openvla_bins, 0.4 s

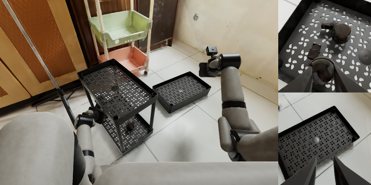R 341 -110 737, 3 -1 100, 100 2 -3, 26. L -211 131 826, 30 8 95, 90 31 -31, 30. Base. Camera 741, 0 -70 -71

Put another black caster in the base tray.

128 128 128 128 128 128 78 133 138 143 127 129 129 0 128 128 128
